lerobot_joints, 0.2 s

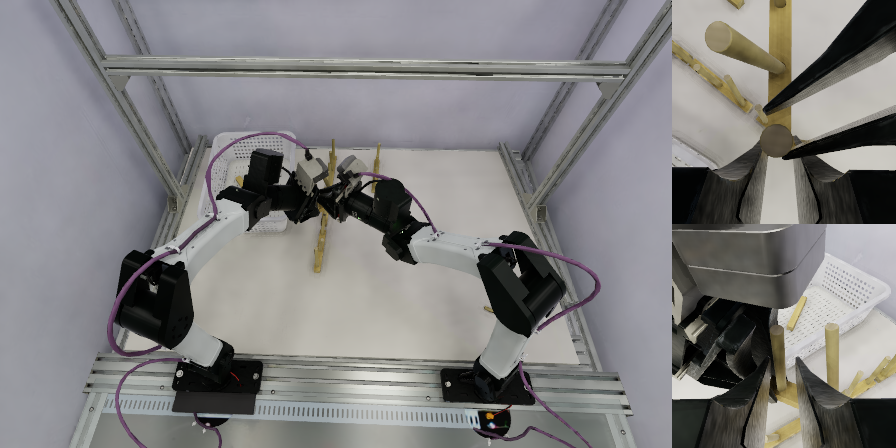R joints 42 101 60 41 -17 0, 364 85 246, 52 85 1, 85 -52 -1, 18. L joints -20 86 66 -19 29 21, 363 100 192, 47 -68 -56, -82 -57 0, 18. Camera -181 15 928, 56 3 -83, 4 -100 -1
{"right_j1.pos": 41.7, "right_j2.pos": 100.9, "right_j3.pos": 60.4, "right_j4.pos": 40.6, "right_j5.pos": -16.7, "right_j6.pos": 0.3, "right_grip.pos": 21, "left_j1.pos": -20.1, "left_j2.pos": 86.1, "left_j3.pos": 66.2, "left_j4.pos": -19.0, "left_j5.pos": 29.3, "left_j6.pos": 21.4, "left_grip.pos": 21}

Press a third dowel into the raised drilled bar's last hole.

{"right_j1.pos": 41.6, "right_j2.pos": 100.8, "right_j3.pos": 60.3, "right_j4.pos": 41.0, "right_j5.pos": -17.4, "right_j6.pos": 0.7, "right_grip.pos": 28, "left_j1.pos": -20.1, "left_j2.pos": 86.1, "left_j3.pos": 66.2, "left_j4.pos": -18.9, "left_j5.pos": 29.3, "left_j6.pos": 21.4, "left_grip.pos": 0}
